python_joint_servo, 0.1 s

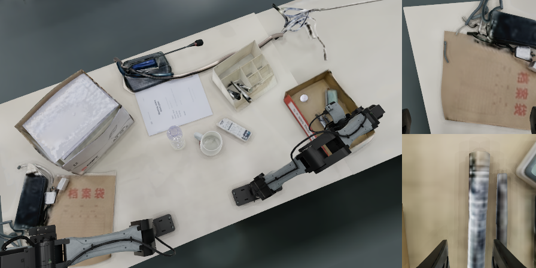R joints -77 120 92 -62 -15 -87, 132 -605 59, 25 6 -97, 18 -98 -1, 37. L joints 79 76 103 -88 1 0, 51 492 339, 10 48 -87, 98 -19 1, 97. Camera 3 11 1331, 22 -8 -97, -34 -94 0
right.servo_j([-1.335, 2.089, 1.601, -1.085, -0.255, -1.522])
right.gripper.move(0.037)
left.servo_j([1.385, 1.332, 1.805, -1.533, 0.013, 0.001])
left.gripper.move(0.097)

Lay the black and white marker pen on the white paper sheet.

right.gripper.move(0.036)
left.servo_j([1.388, 1.322, 1.839, -1.534, 0.003, 0.000])
left.gripper.move(0.098)
